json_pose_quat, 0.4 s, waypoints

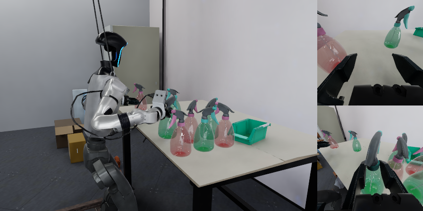R 215 -191 155, 80 60 -8, 60 -80 -3, 30. L 262 313 92, 97 -21 -14, -21 -98 3, 81. Camera -276 -1116 409, 42 88 -22, 90 -43 0
{"right": {"position": [0.215, -0.191, 0.155], "rotation": [0.222, -0.700, -0.222, -0.641], "gripper": 0.030}, "left": {"position": [0.262, 0.313, 0.092], "rotation": [0.078, 0.751, -0.070, 0.652], "gripper": 0.081}}

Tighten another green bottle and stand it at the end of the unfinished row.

{"right": {"position": [0.202, -0.229, 0.135], "rotation": [0.190, -0.707, -0.193, -0.653], "gripper": 0.000}, "left": {"position": [0.264, 0.416, 0.079], "rotation": [-0.032, 0.764, 0.049, 0.643], "gripper": 0.082}}
